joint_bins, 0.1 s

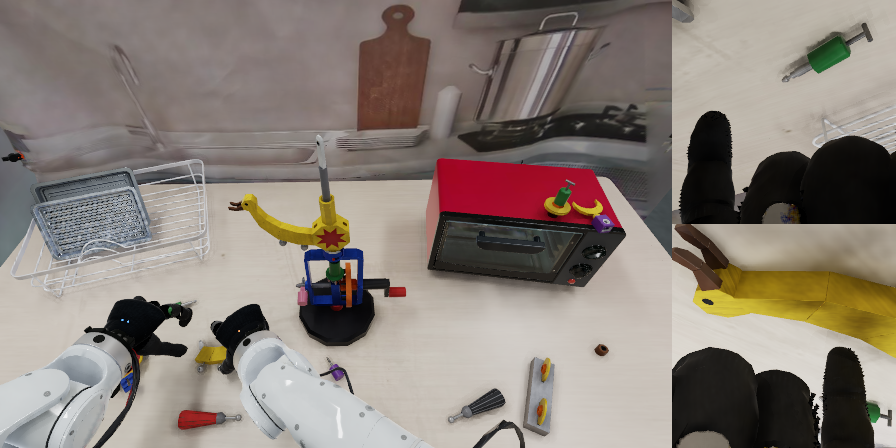R joints -70 -97 32 -62 -85 16 10, 412 212 16, -11 49 -87, -97 -23 -1, 49, tips -21 -124 197, -13 -192 196, -4 -127 90, 6 -125 86, 10 -127 69. L joints 91 -22 -50 -107 39 24 7, 410 292 83, 8 -32 -95, 98 19 2, 35, tips -31 136 191, -24 175 184, -11 134 94, -1 132 80, 10 126 67. Camera 95 -10 697, 69 2 -72, 0 -100 -3

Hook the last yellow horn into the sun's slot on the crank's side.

128 127 128 132 128 128 125 138 128 128 128 128 128 128 128 128 128 128 128 128 128 128 128 128 128 128 128 128 128 128 104 128 128 128 128 128 128 128 128 128 128 128 128 128 128 128
